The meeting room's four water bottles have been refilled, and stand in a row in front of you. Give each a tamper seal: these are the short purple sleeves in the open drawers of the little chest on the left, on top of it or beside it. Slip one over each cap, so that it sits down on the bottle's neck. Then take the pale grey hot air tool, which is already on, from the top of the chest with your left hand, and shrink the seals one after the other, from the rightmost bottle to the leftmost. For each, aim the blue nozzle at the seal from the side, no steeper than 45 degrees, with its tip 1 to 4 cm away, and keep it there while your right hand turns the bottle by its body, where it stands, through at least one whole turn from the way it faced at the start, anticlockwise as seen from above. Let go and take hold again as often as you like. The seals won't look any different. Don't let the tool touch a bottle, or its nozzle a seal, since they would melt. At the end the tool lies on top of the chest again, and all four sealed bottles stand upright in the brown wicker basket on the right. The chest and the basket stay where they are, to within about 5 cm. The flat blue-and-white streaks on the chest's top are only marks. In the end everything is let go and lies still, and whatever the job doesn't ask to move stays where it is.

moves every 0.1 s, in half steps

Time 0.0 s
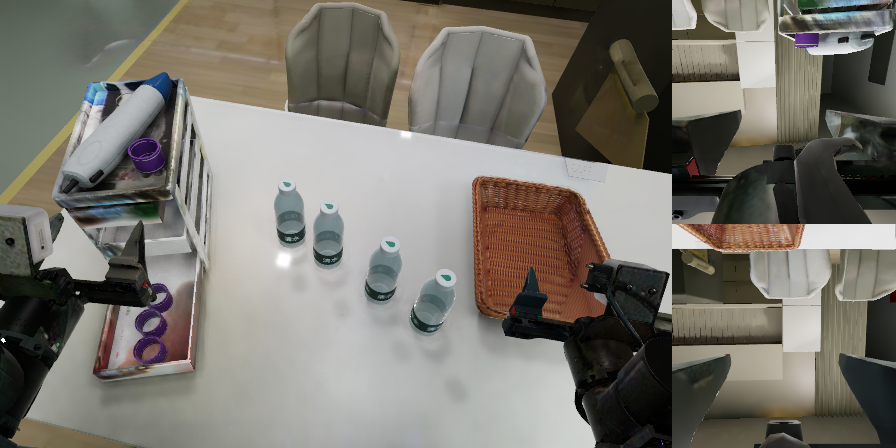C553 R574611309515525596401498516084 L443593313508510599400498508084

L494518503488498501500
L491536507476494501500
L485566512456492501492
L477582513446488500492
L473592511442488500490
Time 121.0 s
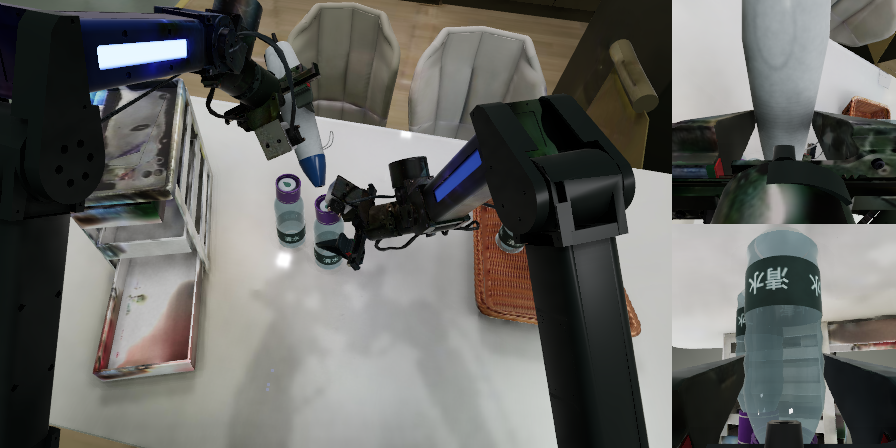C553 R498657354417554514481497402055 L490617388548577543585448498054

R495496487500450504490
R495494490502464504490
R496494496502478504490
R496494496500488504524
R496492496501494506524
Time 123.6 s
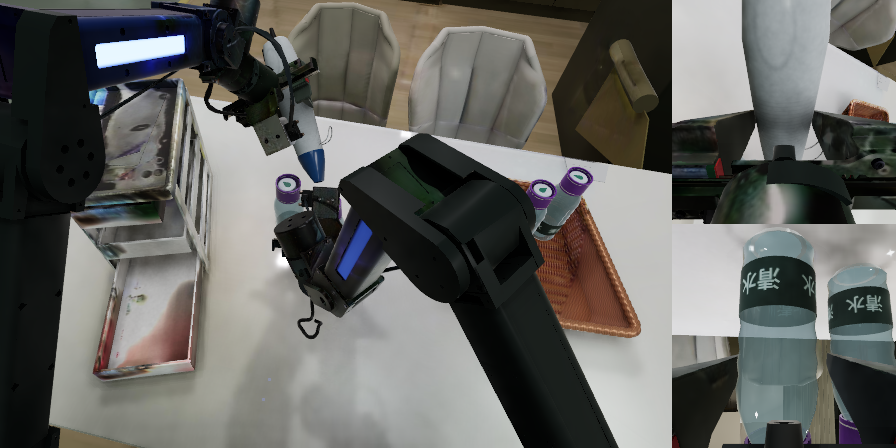C553 R502657359505553585400500505060 L490616389548576544585448498054

R514500500502508498477 L504510496
R506502499502504498487 L504510496
R494494501502476500487 L504510498
R482486500504448500487 L502508498
R477490494502424498490 L502504498
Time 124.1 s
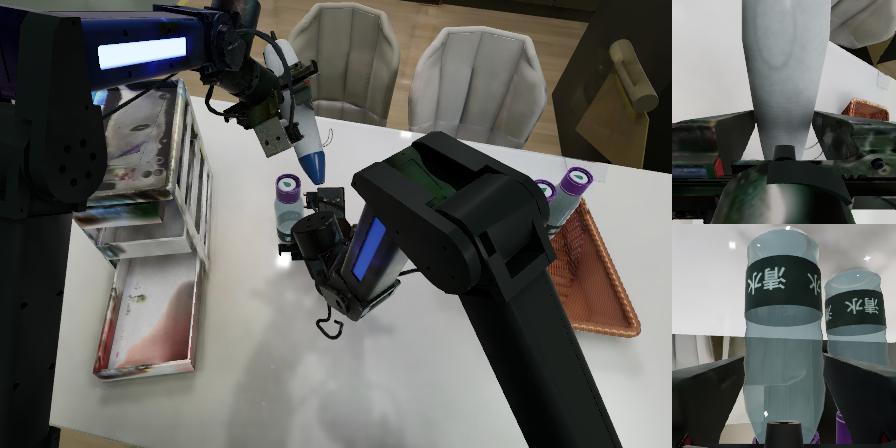C553 R502657358489553584401499488055 L490617389548576543585448498054

R477494490502414496490
R478494486502410498490
R478496484504410500490
R480498478502410500490
R481500476500408500490
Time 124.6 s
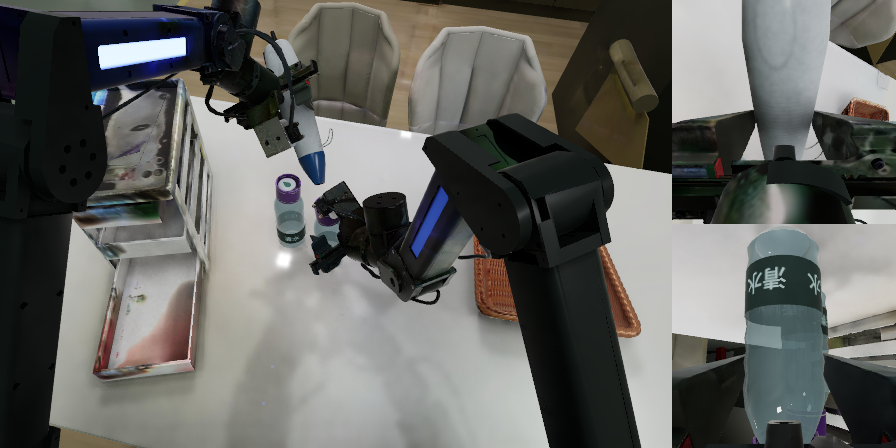C553 R499656356439554558430498429055 L490617389548576543585448498054

R485500475500410500490
R489500475500412502490
R491500477500422502490
R493498477500432502490
R492498481500444504490
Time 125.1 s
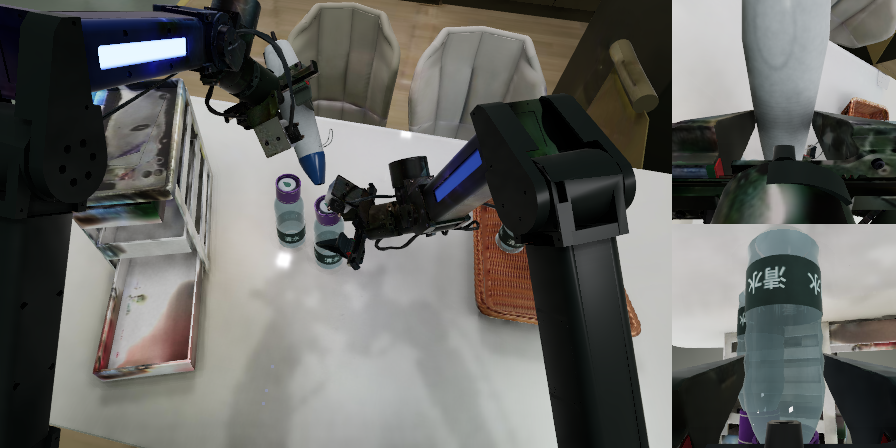C553 R498656354417554515481498402055 L490617389548576543585447498054

R492496483500452504490
R493496489500466504490
R493494493500476504490
R493494495500486504490
R495494494498492504490
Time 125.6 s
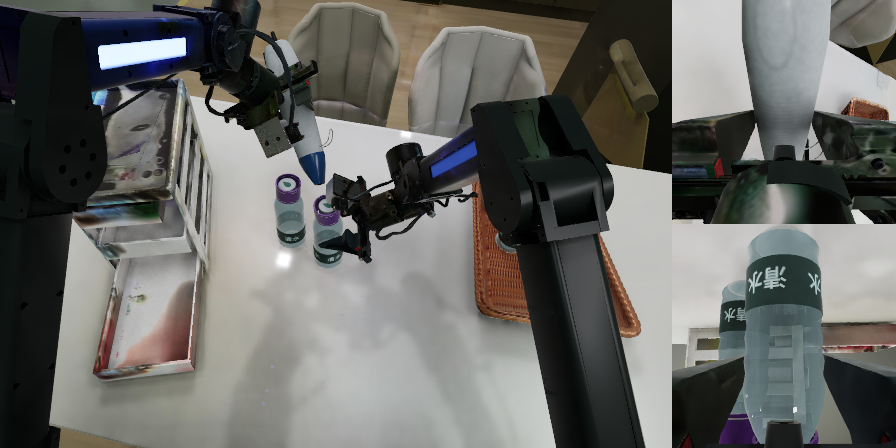C553 R498656354416554499501499400055 L490617388548576543585447498054

R495494494
R495494494
R495494494
R495494494
R496494496
R496494496
R496494496
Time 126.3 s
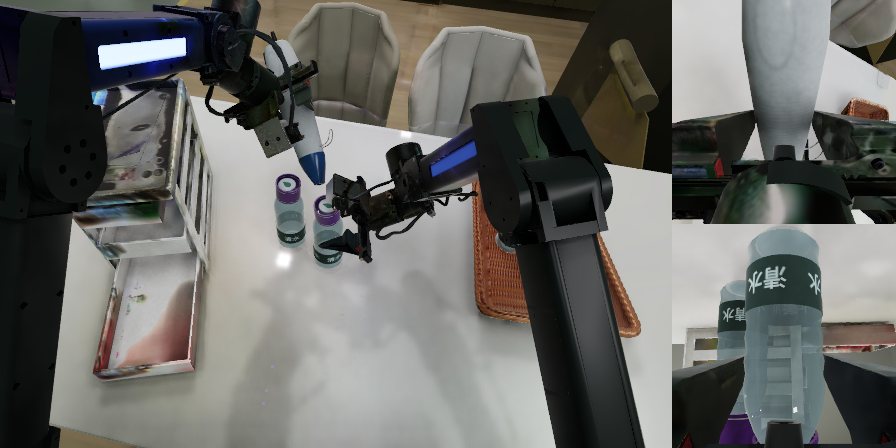C553 R498656353416554498502499400055 L490617388548576543585447498054

R496494496
R496494496
R496494496
R496494496
R496494496
R496496498
R496496500
R496494500
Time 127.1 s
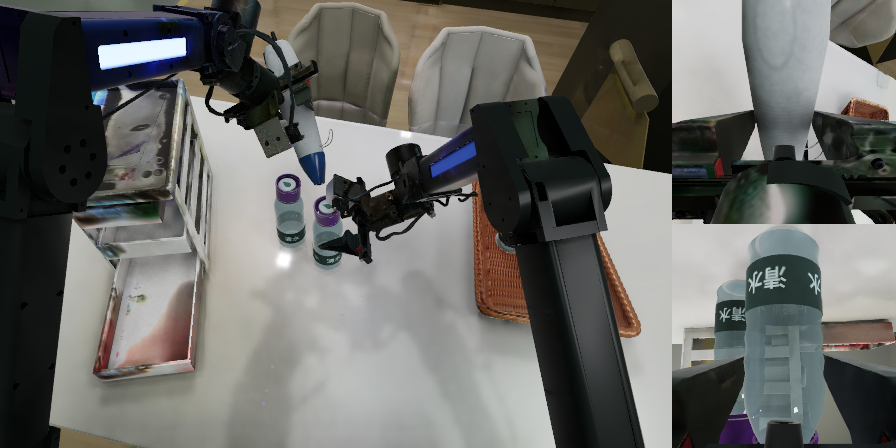C553 R498656353415553497502498400055 L490617388548576543585447498054

R496496500
R496496500
R496496500 L499492510498496502490
R496496502 L498484518496494504490
R500478496 L455468533494472515490
R501462490 L412458540491450525490
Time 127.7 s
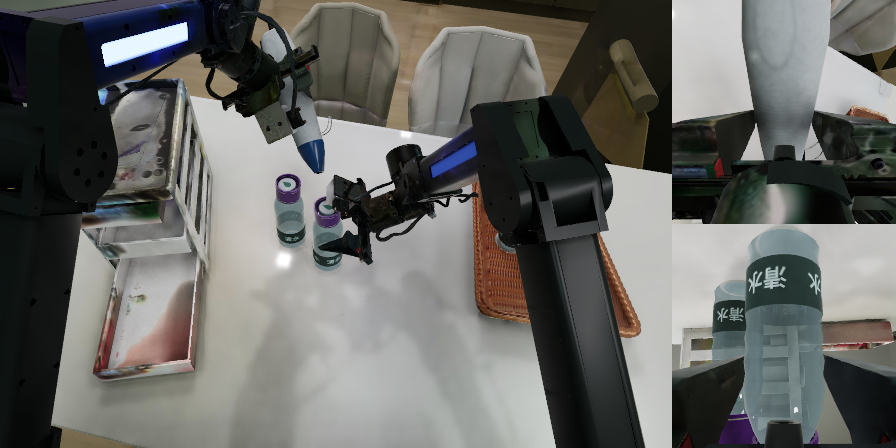C553 R498656351415553496502496400055 L487612393541579545587451506054

R533432488502506502490 L390462522485444528490
R560408496506514503490 L384472503481448526490
R602416509506524503490 L398496491480460520490
R627434517504530502490 L413512491486470518490
R638452511504532500490 L429518498490480515490
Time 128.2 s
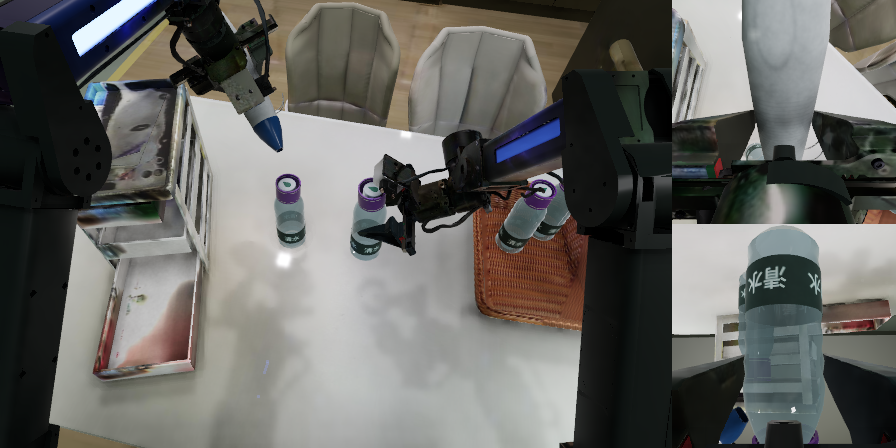C553 R518641351416553511485496401055 L466607394515588545587467537054

R640454507504532500490 L440514502494484515490
R635460504504530502490 L456510503495488511490
R639464499504532502490 L468506501497492508490
R638470491504532502490 L480504502499494506490
R638472489504532502490 L486504502499496506490
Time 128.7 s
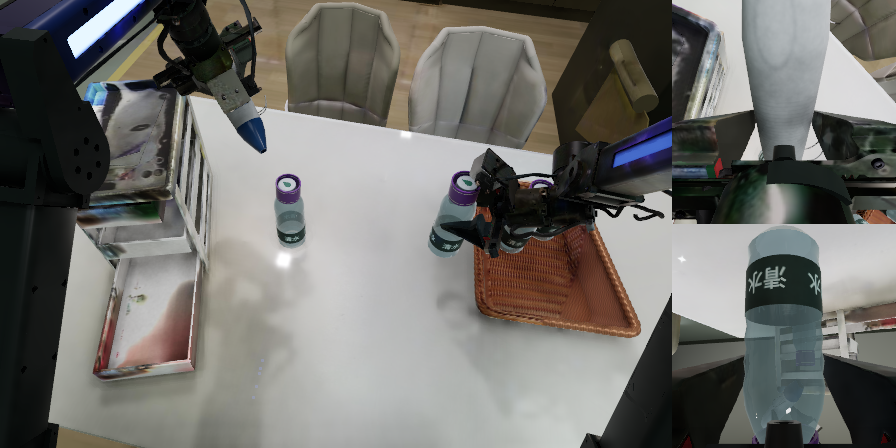C553 R553635350423554534458497409055 L460608395509590543586471542054

R638476491506534501490 L488504501501496506490
R640480491506536501490 L488504501
R640484497506538501490 L488502501
R643488501504542502490 L490496503
R644492509506546501490 L490496503
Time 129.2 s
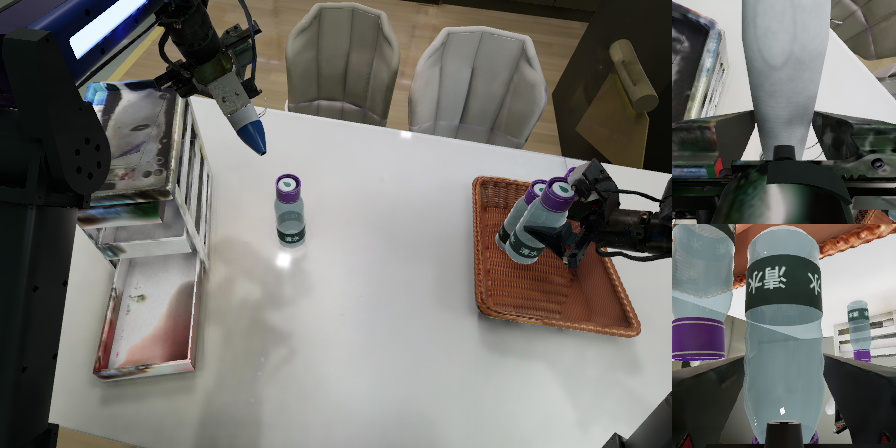C553 R587634348438553558431498428055 L460609395509590542586471542054

R646500514506548499490 L490496501
R624526515506540497490 L490496501
R604552515506534495490 L490494501
R557580510502520498490 L490492503
R527590507500508498490 L490492503
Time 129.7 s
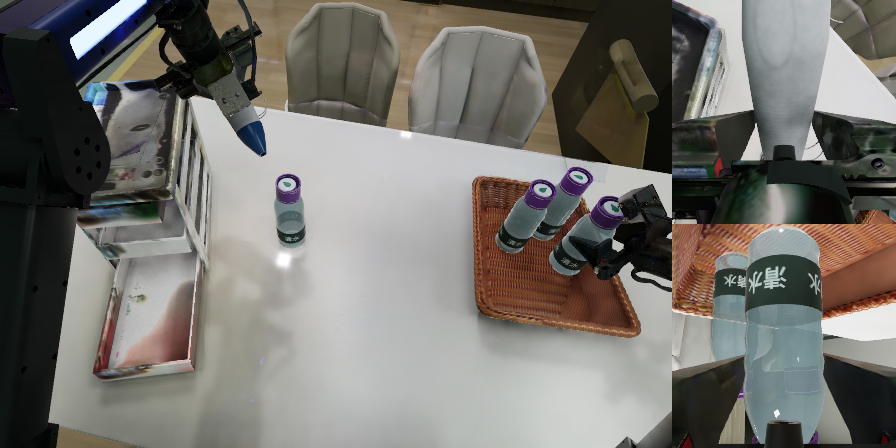C553 R609647349454552572415497448055 L460610394509590542586472543054

R506568501 L490492503
R504542498 L490492503
R504518498503500494490 L488494503
R504510496 L490494501
R504504498502502496524 L490494501
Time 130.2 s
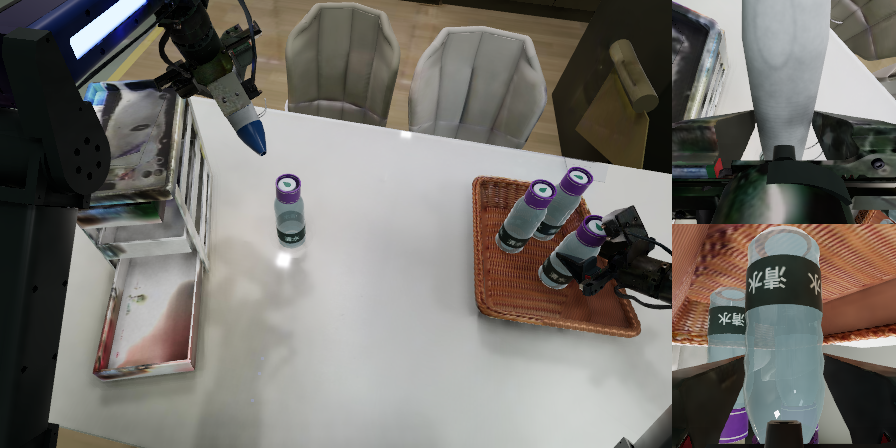C553 R608655348454551572415498447058 L460610395509590542586471542054

R506504499502502496524 L490494501
R508506499498502496517 L490494501
R508508497496504496500 L490494501
R508510495496504496500 L490494501
R508510495496504496500 L492496501
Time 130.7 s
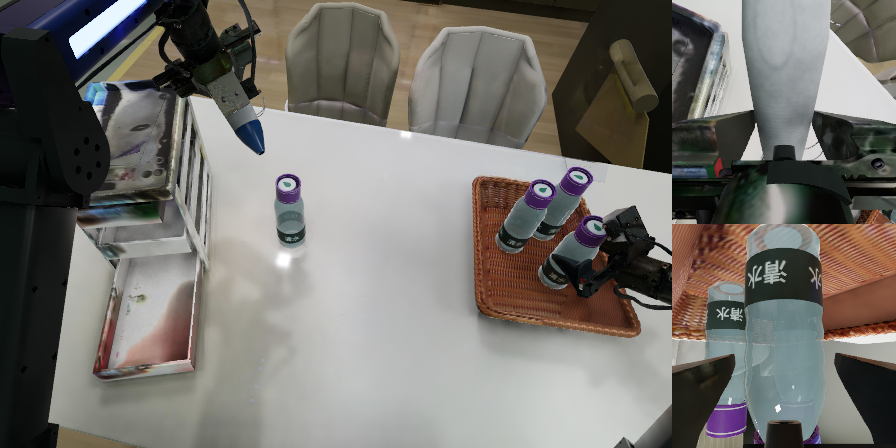C553 R608654349453549573415498447077 L459609395507590543586472543054

R510510497495504494500 L496498500
R508510497493504495500 L496498500
R508510497493504495500 L496498500
R508510497493504495500 L496498500
R508510495493504495500 L496498500
R508510495493504495500 L496498502
R508508497496502496500 L496498502
R508508499496502496500
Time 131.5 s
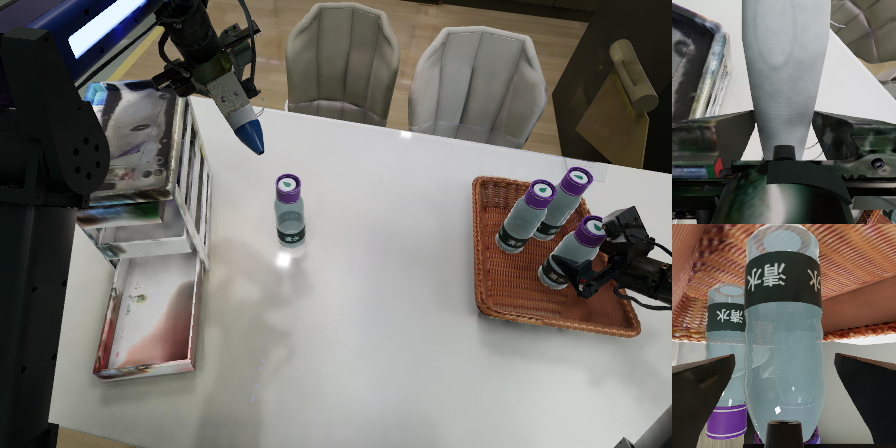C553 R608654349453550573415498447077 L459609395507590543586473543054

R508508499498502496500
R506508497496502496500
R506508497496502496500
R506510495496502496500
R506508497497502494500
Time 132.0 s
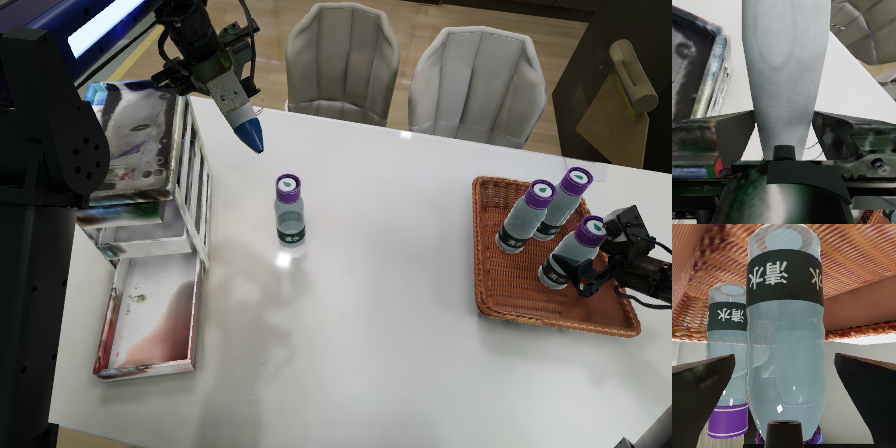C553 R608654349453550573415498447077 L459609395506590543586473543054

R508508497497502494500
R508508497498502496500
R508508497498502496500
R512498483
R517486468496502496500
R529456455
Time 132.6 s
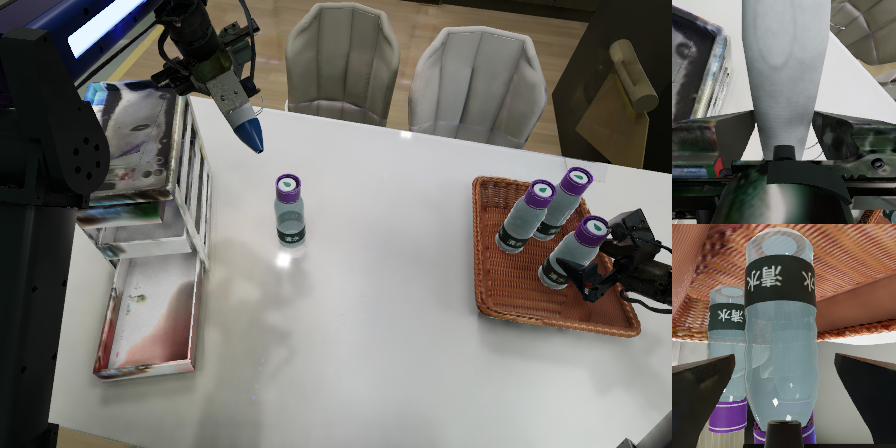C553 R609652345454551572415497448077 L459609395506590543586473543054

R541430447499504494500
R521400474505508489500
R500382504507512487500
R449404532505510487500
R416438539501508488500
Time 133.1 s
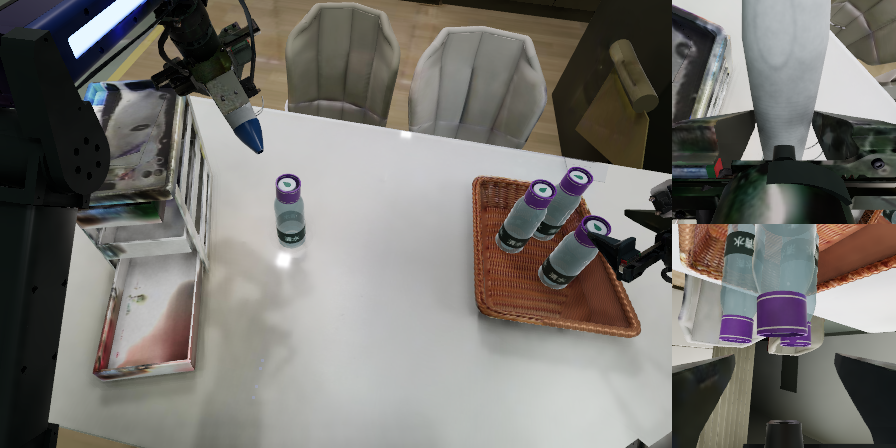C553 R606629344460549577413506451077 L459609395506590543586473543054

R387484538495504492500
R385504537495504494500
R385522533493502495500
R387524534493502495500
R387528534494502497500
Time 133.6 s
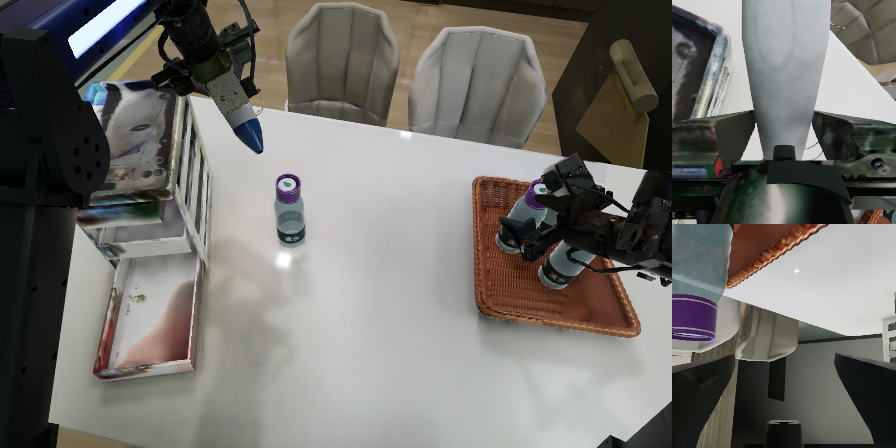C553 R574631351456553572416504446077 L458609395506590543586473544054

R387530534494502497500
R387534532496502496500
R387534530496504498500
R384532529498506498500
R384528529498508498500
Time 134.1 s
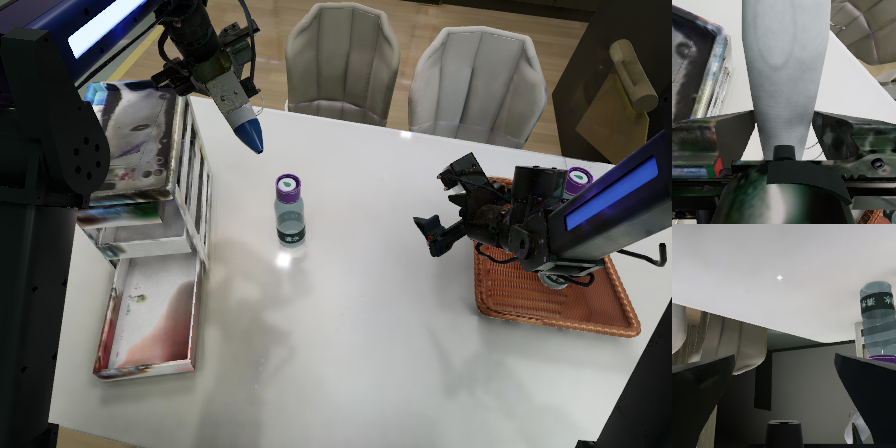C553 R542639356451556567419500441077 L458609395506590543586473544054

R384524527500510498500
R384524525502512500500
R383522519506516501500
R383518517508518501500
R387514512508518501500
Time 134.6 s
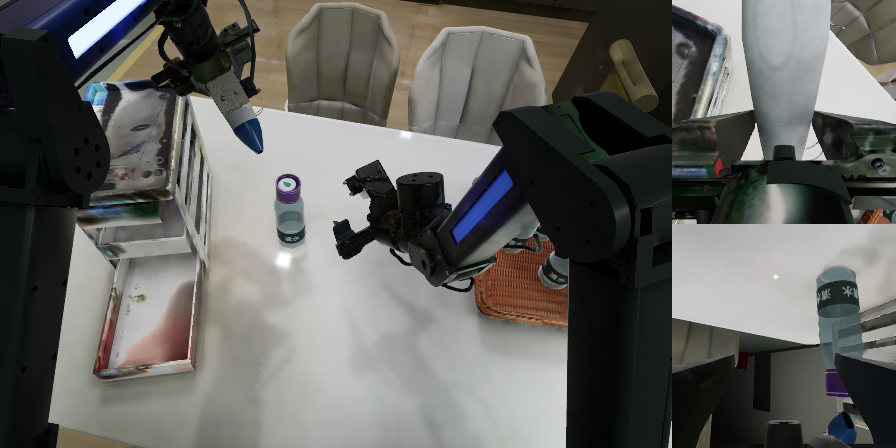C553 R509646358452556567418498443077 L458609395506590543586473544054

R393512512508518501500
R424510508506516501500
R451506509506512501500
R487500513506512499500
R508496515506512497500
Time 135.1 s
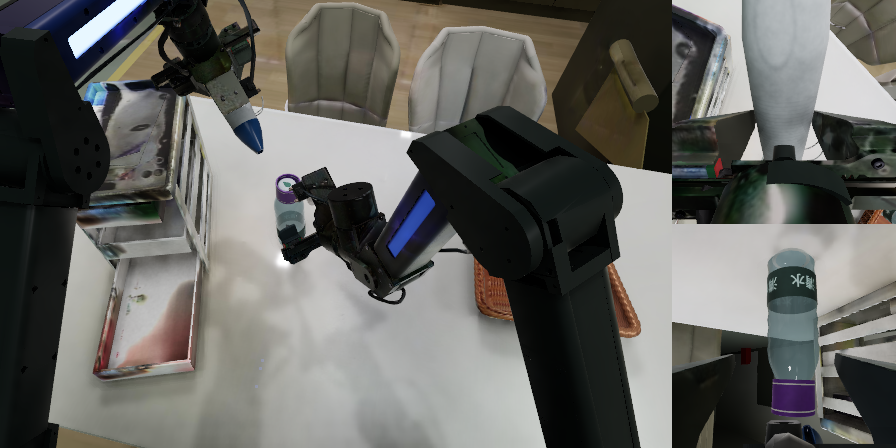C553 R492648357452554570417498445077 L458609395506590543586473544054

R511496513506510497500
R511496513506508497500
R511496511506508497500
R511496511504508498500
R511496511504508498500
R511496511504508498500
R511496511504508498500
R511496511504508498500
R509498507504506498500
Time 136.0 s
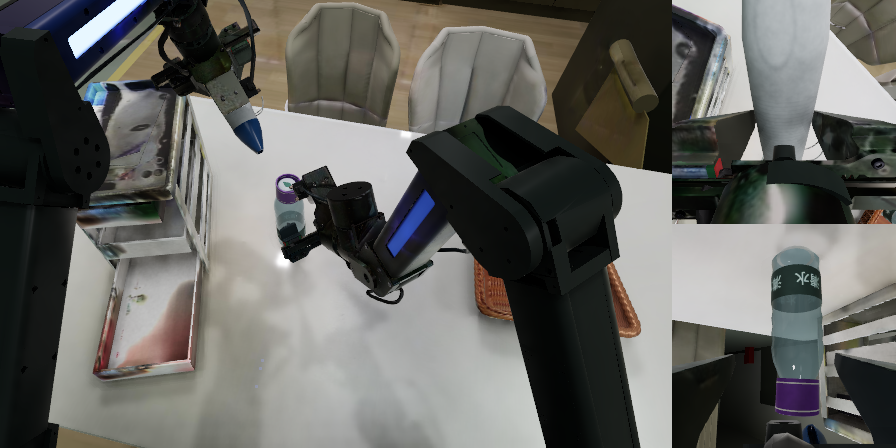C553 R493648358454554571416499446077 L458609395506590543586473544054

R509498507504506500500
R509498507504506500500
R509498507504506500500
R509500505502506498500
R509500505502506498500
R509500505
R509498505
R507498505
R507500505
R507498505
R494520515501514494500 L506510501
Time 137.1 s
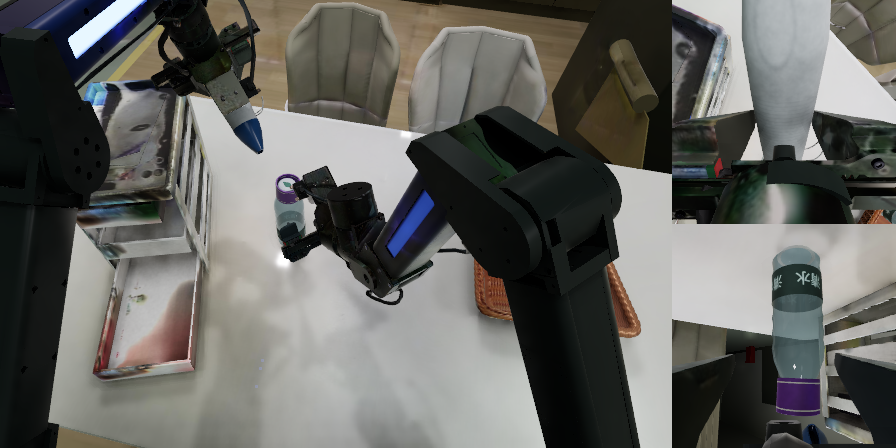C553 R493648358455553572415499447077 L458609395506590543586473544054

R480542524497526490500 L510520503500498498490
R478552537497550490500 L516536502500498496490
R485546550501572492500 L520546502
R491530547506566495500 L520538500500498496490
R494520535504550498500 L520524500
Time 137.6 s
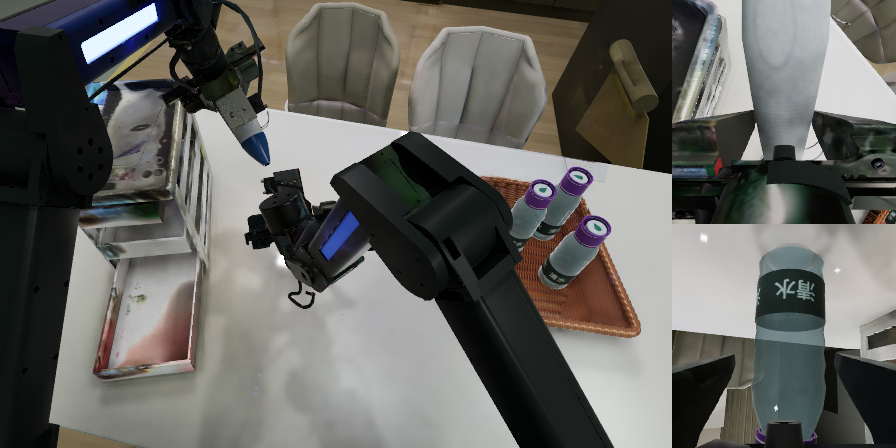C553 R484657367484555582402502479077 L460617395507590542584472546054

R498506522504526502464 L512510501
R499494512504512504464 L506500501
R503494508504506504477 L504494504
R503496506504504502486 L502494502
R490490503504476502487 L502494502
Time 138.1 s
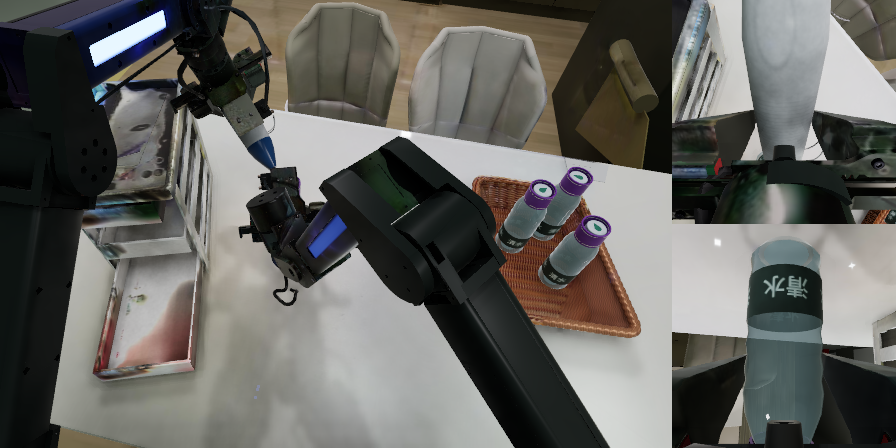C553 R483658369487554583401501484055 L462619395507590542585472545054

R476484499504446504487 L502494502
R475484495504420502490 L500494502
R477486490504408502490 L502494502
R482490484504402502490 L502494502
R486496479502402502490 L502494500
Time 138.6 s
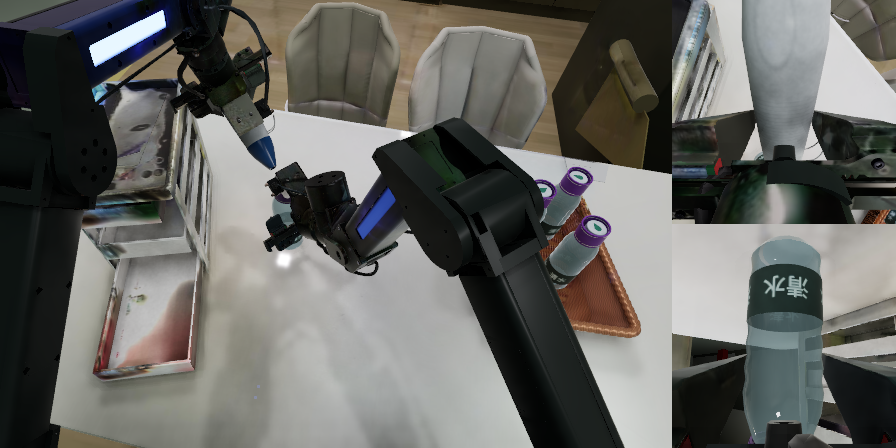C553 R481657367440555559429498429055 L462619395507590542585472545054

R490496479502404502490 L502496500
R492496481502406504490 L502496500
R494494485502420504490 L502494502
R497494488504434504490 L502494502
R495492494506456503490 L502494502
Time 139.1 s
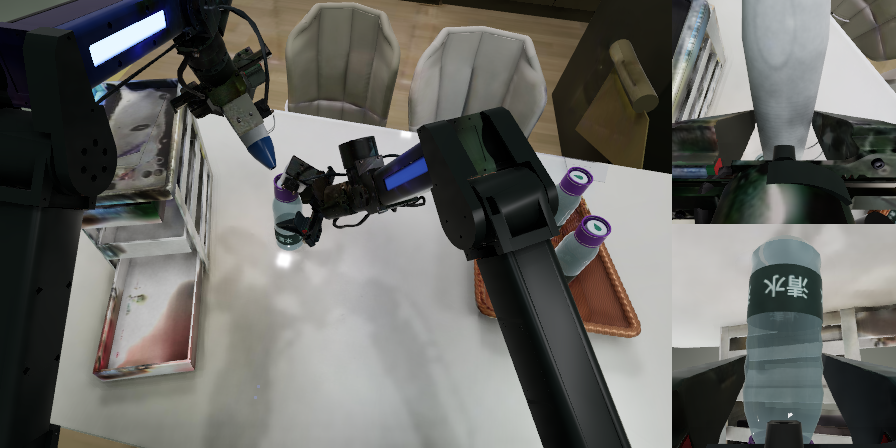C553 R480657365417554514481497402055 L462619395507590542585472545054

R496490500506472503490 L502496500
R494490503504486504524 L502494500
R496490500502492504524 L502494500
R498494502502496504517 L502496500
R502504502 L502496500
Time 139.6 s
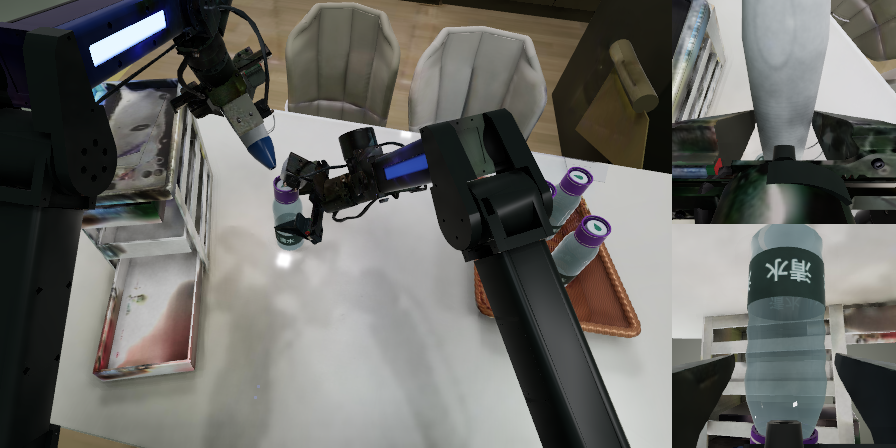C553 R479655365415552507491498400078 L462619395507590542585472545054

R502504502 L502496500
R504506502 L502494502
R504506500 L502494502
R504506500 L502494502
R504506502 L502494500
R502506502 L502494500
R502506502 L502494502
R502506502 L502494502
R502506502 L502494502
R504506502 L502494500
R502504502 L502494500
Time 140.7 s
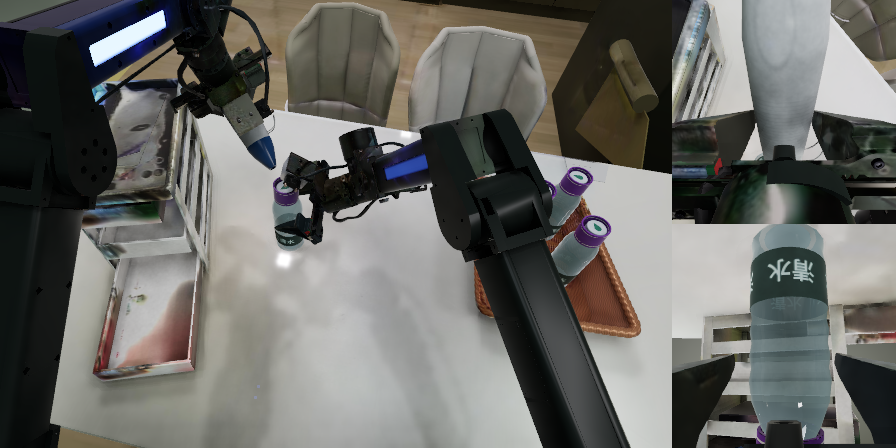C553 R479655365415552507491498400078 L462619395507590542584472545054

R502502502 L502496500
L502496500
R502504500 L502496500
R502504500 L502496500
L502496500
L502496500
L502496500
L502494500
L502494502
L502496502
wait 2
R503502512502520500500
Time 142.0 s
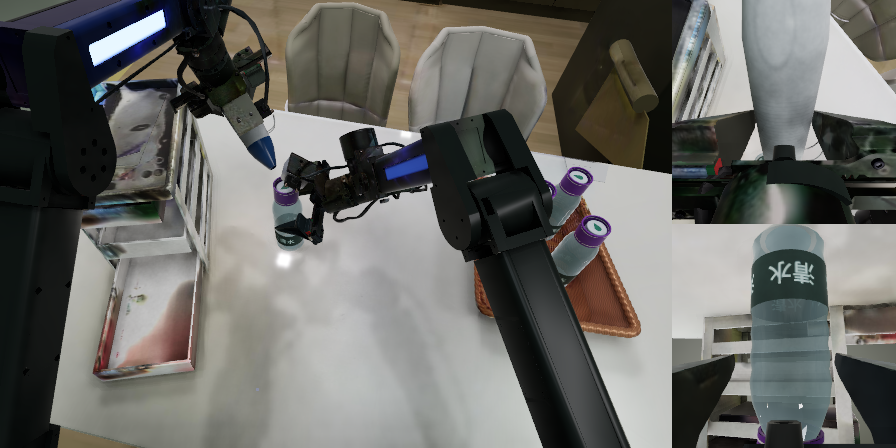C553 R479656365415552508489498401078 L462618395507590542584472545054

R504502522504540500500
R503490526504570502500
R499474526507590505500
R505476524505608506500
R514484521502620504500
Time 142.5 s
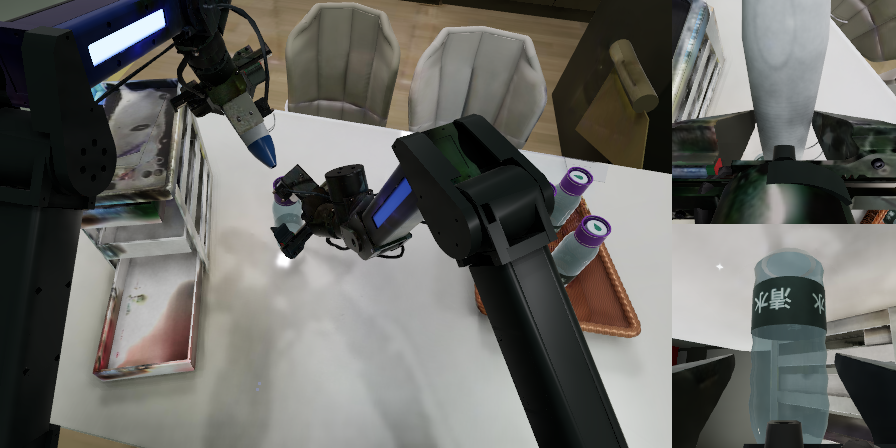C553 R482660366437555555434500425078 L462618395508590543584471545054

R518484516502622504500
R517480512505618506500
R509478509507590505500
R505484506504564504500
R508498503500534502463
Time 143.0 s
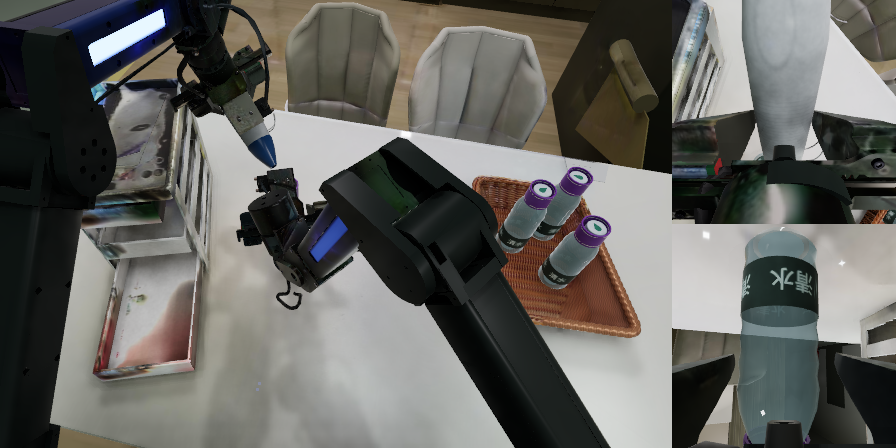C553 R482657368485553584402501482071 L462618395508590543584471545054

R510500501500518500463
R508498503502508500476
R504498502502504500487
R492490499502474500487
R482484498502446500487
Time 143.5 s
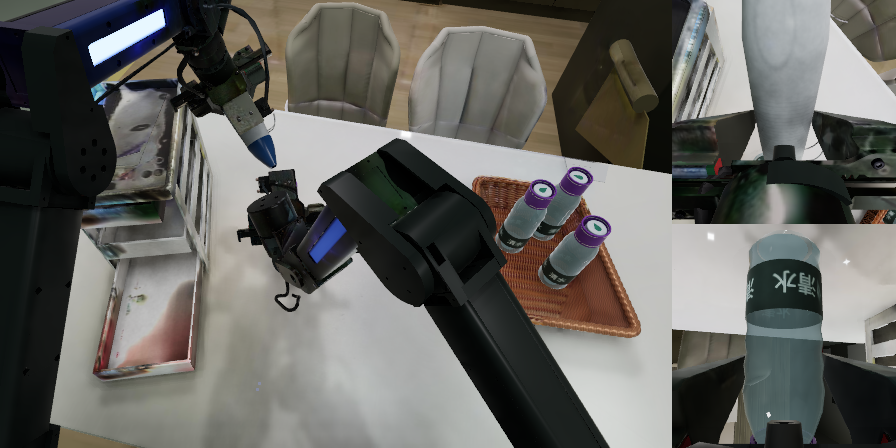C553 R482657367481553583403500478055 L462618395508590543584471545054

R475486493500418500490
R479488492502408500490
R480492486502402502490
R482496478500400500490
R485496477498402502490
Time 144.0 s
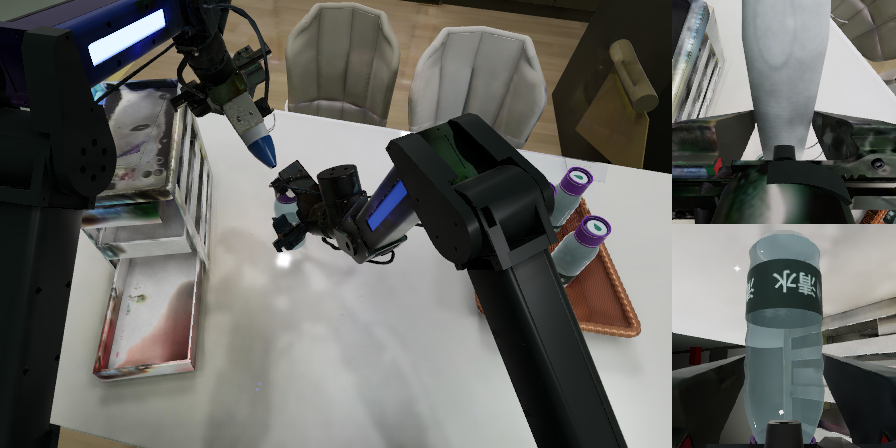C553 R481657367433554551439499421055 L462618395508590543584471545054

R487496477498404502490
R490496481500418504490
R492494483500432504490
R491492489500454504490
R491490495500470502490
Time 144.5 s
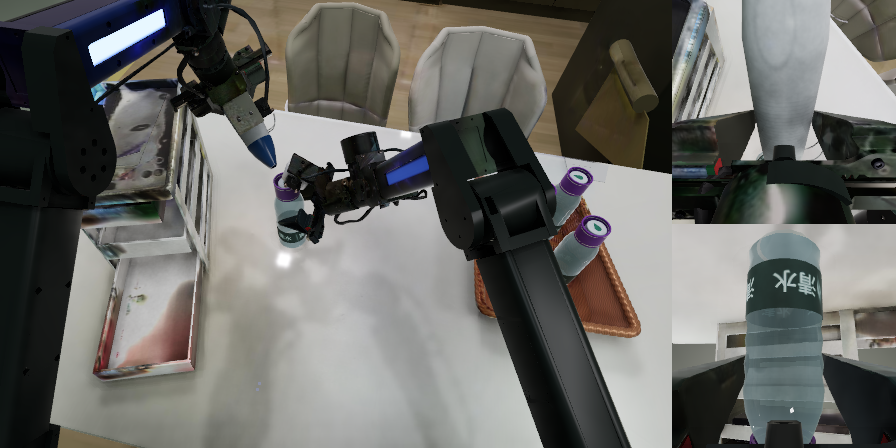C553 R480657366417554512485498401055 L462618395508590543584471545054

R492490497500484504524
R493490495500492504524
R495492494500496504517
R498496496
R498494498
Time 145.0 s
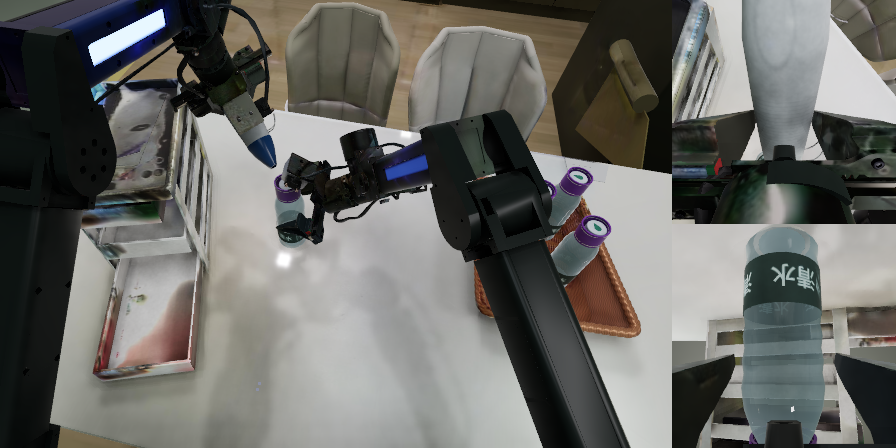C553 R480656365416553508490498401077 L462618395508590543584471545054

R498494498
R498494498
R498494498
R498494500
R496494500
R498494500
R498496500
R498496500
R498496500
R498496500
R498496500
hold
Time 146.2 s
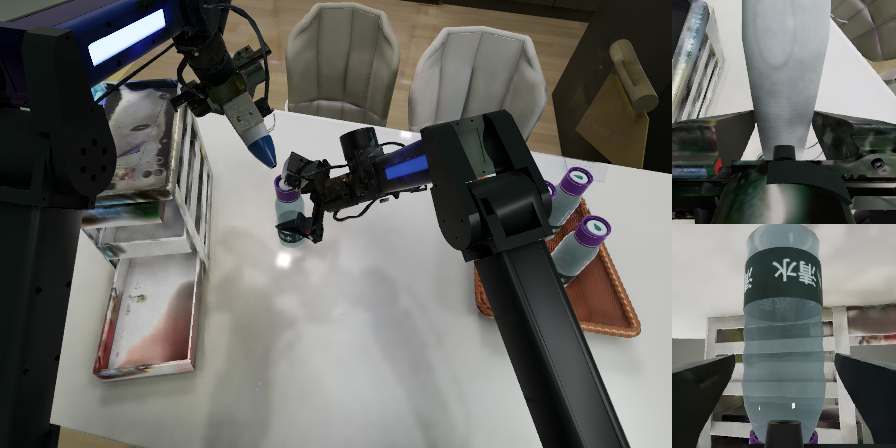C553 R479656366415552508490499401077 L462618395508590543584471545054

hold
hold
R503502510502518500500
R508504521504538500500
R512496533506570501500
R510482537506592503500
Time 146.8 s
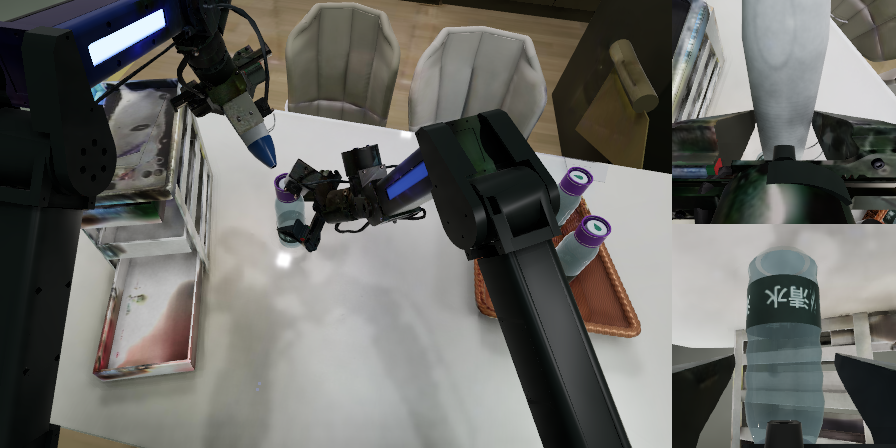C553 R482659367421554530463498407077 L462618395508590543584471545054

R511480531504610504500
R516486522502622502500
R520486516502622504500
R521484512504618504500
R515480512506592503500
